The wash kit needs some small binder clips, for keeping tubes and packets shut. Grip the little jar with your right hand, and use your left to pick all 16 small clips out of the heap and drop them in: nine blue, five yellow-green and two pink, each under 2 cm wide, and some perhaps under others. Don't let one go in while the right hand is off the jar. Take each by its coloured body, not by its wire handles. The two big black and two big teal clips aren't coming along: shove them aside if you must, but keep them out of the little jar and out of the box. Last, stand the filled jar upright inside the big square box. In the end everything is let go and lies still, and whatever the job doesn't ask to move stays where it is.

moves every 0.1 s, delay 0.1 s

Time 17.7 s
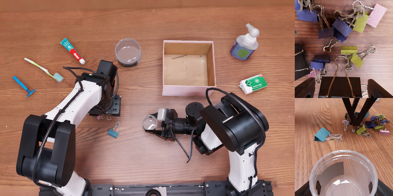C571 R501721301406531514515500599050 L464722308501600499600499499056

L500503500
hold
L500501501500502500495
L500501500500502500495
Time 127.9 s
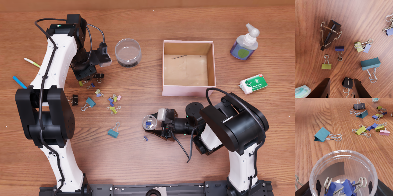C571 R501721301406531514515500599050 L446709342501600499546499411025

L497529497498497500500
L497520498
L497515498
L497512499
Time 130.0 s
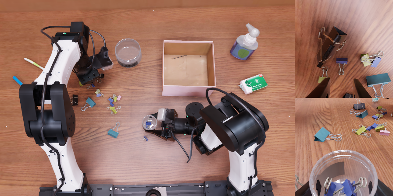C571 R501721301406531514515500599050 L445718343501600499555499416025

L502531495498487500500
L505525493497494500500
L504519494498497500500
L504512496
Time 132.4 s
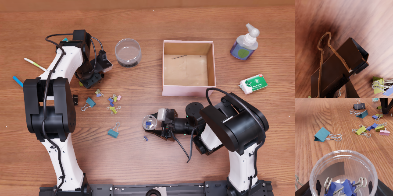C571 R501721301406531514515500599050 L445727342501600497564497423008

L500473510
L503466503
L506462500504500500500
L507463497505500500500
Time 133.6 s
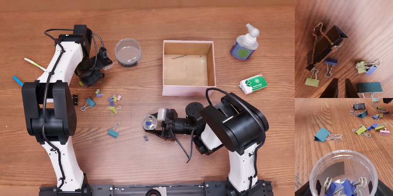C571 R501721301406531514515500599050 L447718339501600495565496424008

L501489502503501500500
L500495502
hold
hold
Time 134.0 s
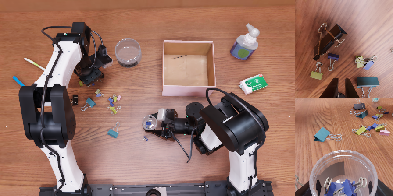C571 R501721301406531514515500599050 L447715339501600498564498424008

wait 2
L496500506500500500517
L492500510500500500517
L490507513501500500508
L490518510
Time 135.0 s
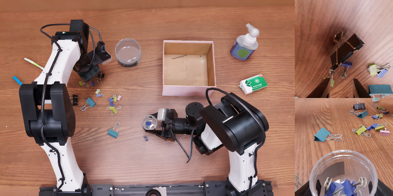C571 R501721301406531514515500599050 L446719344501600502564501423024

L500537492495500500500
L499533492495499500500
L499529492494499500500
L499525493495499500500
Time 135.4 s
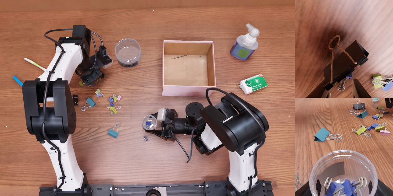C571 R501721301406531514515500599050 L446724344501600502564501423024

L498522493495499500500
L498520493495499500500
L499519493495499500500
L498519493495499500500
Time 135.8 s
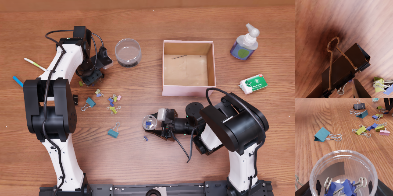C571 R501721301406531514515500599050 L446725344501600502564501423024

L498519493495499500495
L499516494496499500495
L499509496498499500490
L499503499500499500490
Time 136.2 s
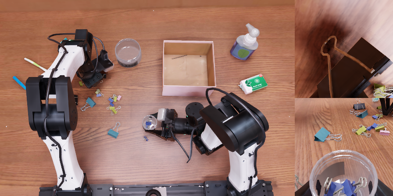C571 R501721301406531514515500599050 L445729343500600498564499423017

L500503498499500499492
L500503498499500499495
L501503498499500499495
L501496504499500499505
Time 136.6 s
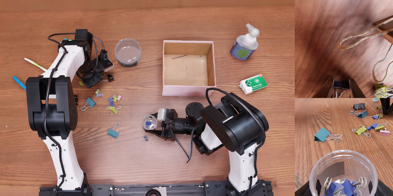C571 R501721301406531514515500599050 L445729343500600498564499423017

L501489511
L501479512
L502469512
L505462506504500499500
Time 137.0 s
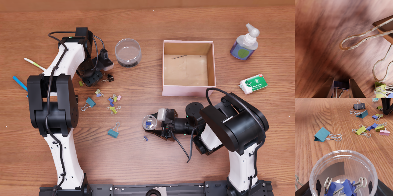C571 R501721301406531514515500599050 L445727343500600493564495423017

L507459502506500499500
L507461498506500499500
L509460498508500499500
L508468499507500499500
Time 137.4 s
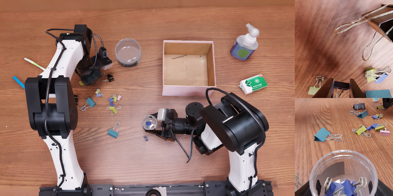C571 R501721301406531514515500599050 L446722341500600494564495424017

L507476500505500499500
L505480502505500499500
L505480503505501499500
L505479504505501499500
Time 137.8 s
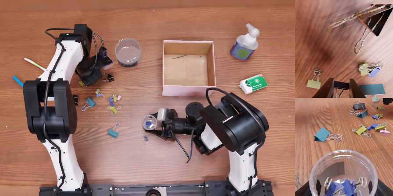C571 R501721301406531514515500599050 L446721340500600493565495424017

L505478505505501499500
L504481505505501499500
L503486505504500499500
L501492504
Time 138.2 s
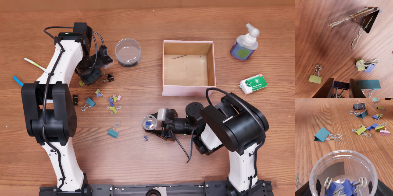C571 R501721301406531514515500599050 L447716340501600497564497423017

L501497503
L500498503
L500499502
hold
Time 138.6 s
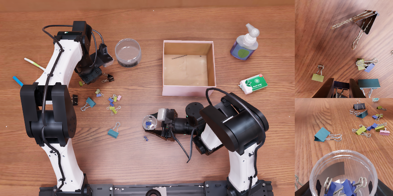C571 R501721301406531514515500599050 L447715341501600498564498423017

hold
hold
L508499494499496498500
L516497487499493495500
L530494475498488492500
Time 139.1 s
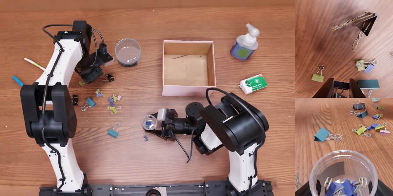C571 R501721301406531514515500599050 L450714339503600498567496426017

L539492465497485490500
L548493457495481488500
L553494453494479486500
L556496449493477485500
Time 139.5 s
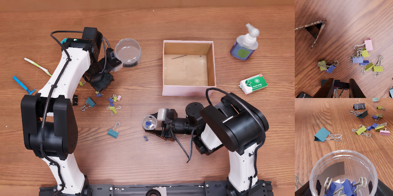C571 R501721301406531514515500599050 L466711326515599497576486437017

L558497447492476485500
L559499447490475485500
L558500447488475486500
L553503452487476487500
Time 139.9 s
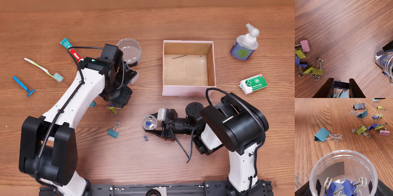C571 R501721301406531514515500599050 L484709311529596497583473451017

L548505456486477488500
L538509467486479490500
L530511474486481492500
L516515483489486495500
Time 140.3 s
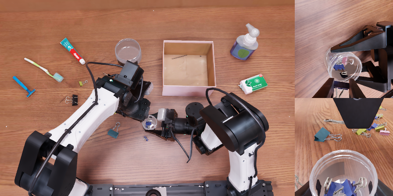C571 R501721301406531514515500599050 L500709301541591496586459470017

L505517488492491498500
L499514492495494500500
L497511493496497501500
L497510494497499501500
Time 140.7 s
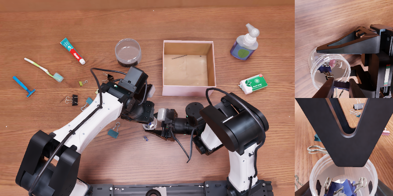C571 R501721301406531514515500599050 L503711299544590495587456478017

L497509494
L497510494
L497510494
L497508495
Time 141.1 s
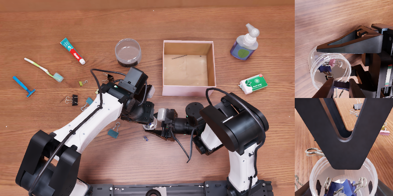C571 R501721301406531514515500599050 L502712298544590494587456479017

L499505498
L499503499
L500502500
L500502499
L500502499
L499502499
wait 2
L500501500499500500514
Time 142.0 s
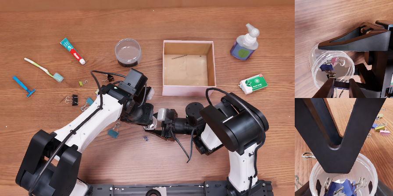C571 R501721301406531514515500599050 L502713297544590493587456479017

L500501500500500500511
L500501500500500500505
hold
hold
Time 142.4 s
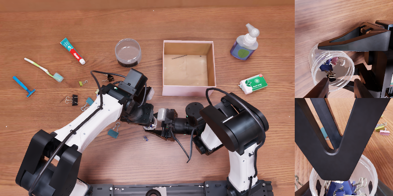C571 R501721301406531514515500599050 L502713297544590493587456479028

hold
hold
L489498507502505503500
L479495514505510505500
L463490527509516507500
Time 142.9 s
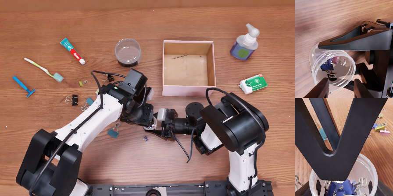C571 R501721301406531514515500599050 L499713296541590489588457478028

L453484542515521508500
L440483551517527510500
L432484553517531511500
L425486556517535512500
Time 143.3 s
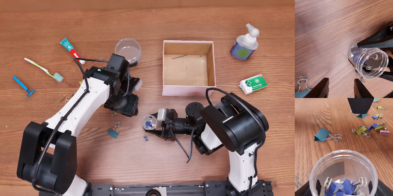C571 R501721301406531514515500599050 L482709309532594491585467460028

L421487557516537514500
L420489556515538515500
L421490554513538515500
L426493547510537515500
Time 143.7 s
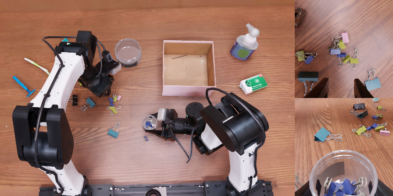C571 R501721301406531514515500599050 L457706328519598495572482432028

L431494543508535515500
L443496533505532514500
L452497527504528513500
L469512516503520509500
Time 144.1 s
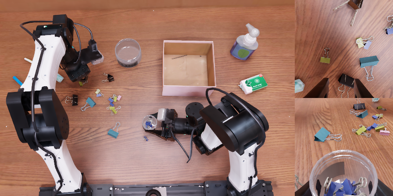C571 R501721301406531514515500599050 L439706341506600497550494414028

L481527508502512506500
L489530501500507504500
L492528494496504503500
L493516496497502502500
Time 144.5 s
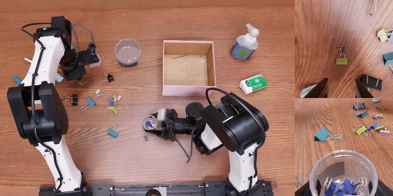C571 R501721301406531514515500599050 L436715344503600498541497409028

L493506498
L493502499
L493501499
L493501499
L493501499
L494501499
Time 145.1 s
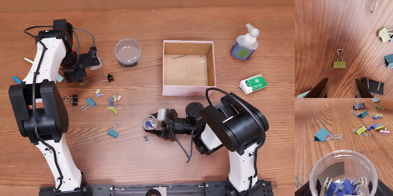C571 R501721301406531514515500599050 L435716343502600498541497409028

L496501499
L498501499
hold
hold
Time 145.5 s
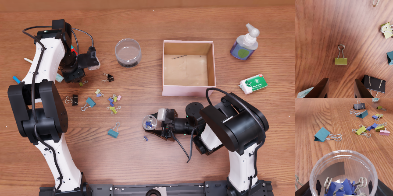C571 R501721301406531514515500599050 L434716343501600497540497409028

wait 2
L499511500
L498522501500501500500
L498529499
L499531497
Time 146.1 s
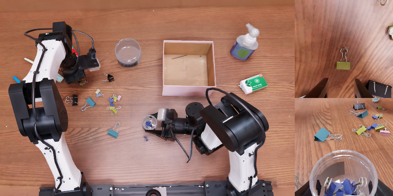C571 R501721301406531514515500599050 L433722344501600498540498408028

L500523498
L500516499
L500508500
L500504500
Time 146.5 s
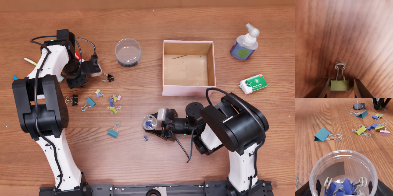C571 R501721301406531514515500599050 L433729343501600497540497408027

L500504500
L500504500
L500503500
L500504500
L500504500500500500495
L500503500500500500495
L501503499500500500490
L501503498499500500490
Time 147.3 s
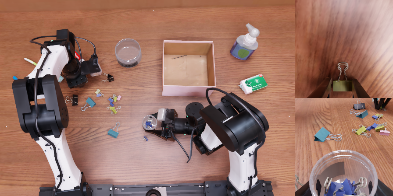C571 R501721301406531514515500599050 L433729344500600498540498408019

L502503496499500500492
L502503496499500499493
L502503496498500499495
L502503496498500499495
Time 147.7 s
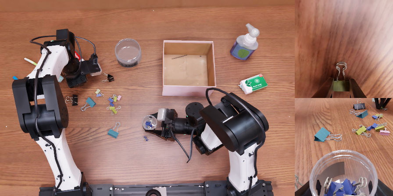C571 R501721301406531514515500599050 L433729344500600499540499408018

L501496503498500499505
L500489509
L501479511
L501469511
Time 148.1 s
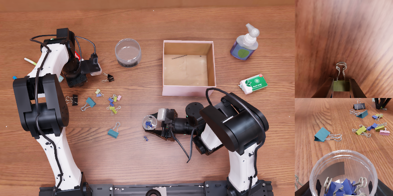C571 R501721301406531514515500599050 L433729344501600494540494408018

L504461507505500500500
L507458504507500500500
L509459500507500500500
L509459499508500501500
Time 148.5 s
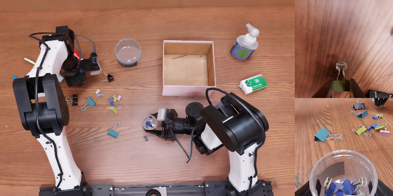C571 R501721301406531514515500599050 L433724342501600492540492409018

L509467500507500500500
L507474502506500500500
L505478504505499500500
L505477505506499500500
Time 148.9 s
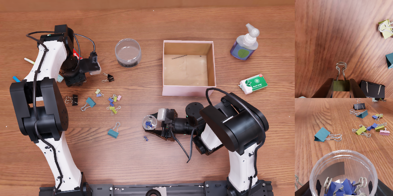C571 R501721301406531514515500599050 L434721341501600493539493408018

L505477506506499500500
L505477506506499500500
L505480505505499500500
L503486505504499500500
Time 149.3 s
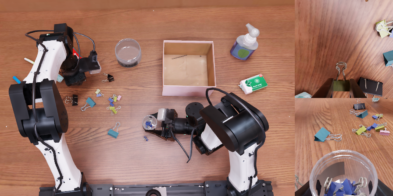C571 R501721301406531514515500599050 L435717341500600496539496408018

L502493504
L501497503
L501498503
L501498503
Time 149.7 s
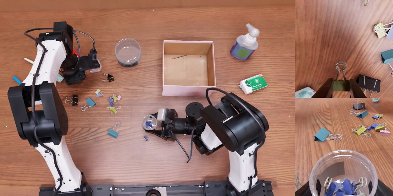C571 R501721301406531514515500599050 L435716341500600497540497408018

L500498503
L500499502
hold
hold
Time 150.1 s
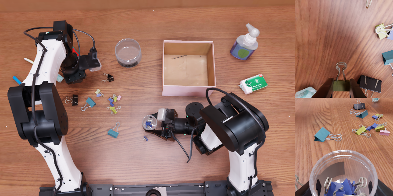C571 R501721301406531514515500599050 L435715342501600498540498408018

hold
L508498495499496498500
L516497489499491496500
L530494479498485493500
L539494470497481491500
L549495463496477489500
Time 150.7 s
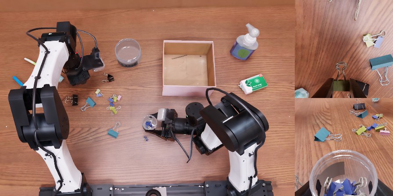C571 R501721301406531514515500599050 L445712335507600497551494414018

L554497458494475488500
L559497456493472488500
L562498454492470488500
L564499452490469487500
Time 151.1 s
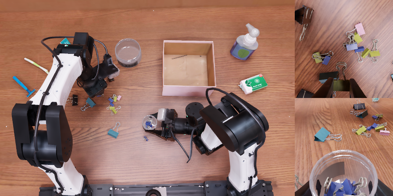C571 R501721301406531514515500599050 L465710321519598497568484428018

L563500451489468487500
L561502453487468488500
L559503454485469488500
L553505459485470489500
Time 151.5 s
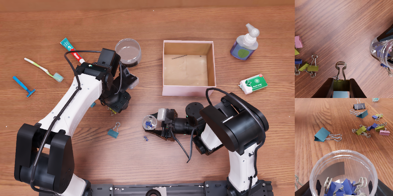C571 R501721301406531514515500599050 L484708308531595497579472446018

L547507462484471491500
L537509471484474492500
L528511477485477494500
L514515485488483497500
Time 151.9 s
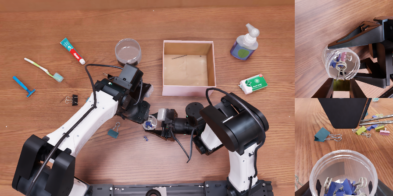C571 R501721301406531514515500599050 L500709299542590496585459468018

L504518489491489499500
L498516493494494501500
L497513494495497501500
L497512494496498502500
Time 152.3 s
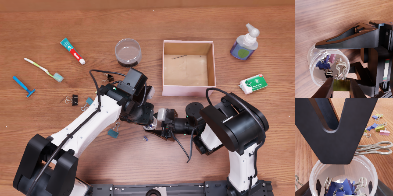C571 R501721301406531514515500599050 L502710297545589495587455478018

L496512495497499502500
L496512495497499502500
L496512495497500502500
L496510496497500502500
